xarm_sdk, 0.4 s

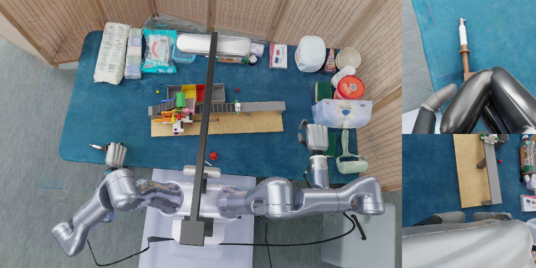R 316 -383 181, 38 46 -80, 90 0 43, 12, tips -10 102 112, -23 122 132, -28 81 85, -45 82 78, -63 85 73. L 190 408 37, 29 39 -88, 94 -29 18, 37, tips -4 90 124, 14 126 148, 16 84 79, 34 89 74, 51 87 66. Camera -70 -10 1304, 29 3 -96, 9 -100 0
right.set_servo_cartesian([316.1, -382.8, 181.5, 151.9, -24.5, 102.5])
right.set_gripper_position(99)
right.move_thumb(-9.6, 102.3, 111.9)
right.move_index(-23.2, 122.3, 132.4)
right.move_middle(-28.1, 81.5, 85.1)
right.move_ring(-45.1, 82.5, 77.7)
right.move_little(-63.1, 85.3, 72.6)
left.set_servo_cartesian([189.8, 408.2, 37.5, 168.6, -26.7, 78.0])
left.set_gripper_position(305)
left.move_thumb(-3.6, 89.5, 124.3)
left.move_index(14.0, 126.3, 147.9)
left.move_middle(16.3, 83.9, 79.2)
left.move_ring(34.1, 89.5, 73.7)
left.move_little(51.4, 87.5, 66.3)

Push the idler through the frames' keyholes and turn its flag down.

right.set_servo_cartesian([317.5, -389.1, 183.6, 151.0, -24.9, 101.8])
right.set_gripper_position(88)
right.move_index(-23.2, 123.0, 132.6)
left.set_servo_cartesian([193.1, 407.1, 36.3, 168.4, -26.7, 78.5])
left.set_gripper_position(358)
left.move_thumb(-3.7, 89.7, 124.0)
left.move_index(14.1, 125.9, 147.8)
left.move_middle(16.2, 84.0, 79.2)
